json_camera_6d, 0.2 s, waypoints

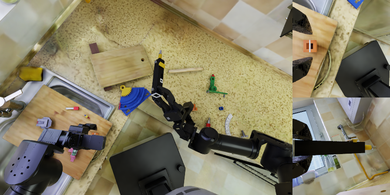R 43 -35 629, -60 -75 -28, -64 24 73, 32. L -244 180 696, 12 23 97, -14 97 -21, 52. Camera 799, 14 -19 -97
{"right": {"position": [0.043, -0.035, 0.629], "rotation": [0.484, -0.615, 0.623, -0.637, 0.240, 0.732], "gripper": 0.032}, "left": {"position": [-0.244, 0.180, 0.696], "rotation": [0.982, 0.114, -0.149, -0.145, 0.967, -0.211], "gripper": 0.052}}

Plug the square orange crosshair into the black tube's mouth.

{"right": {"position": [0.043, -0.035, 0.629], "rotation": [0.483, -0.616, 0.623, -0.637, 0.240, 0.732], "gripper": 0.000}, "left": {"position": [-0.244, 0.182, 0.700], "rotation": [0.983, 0.112, -0.148, -0.142, 0.967, -0.212], "gripper": 0.012}}
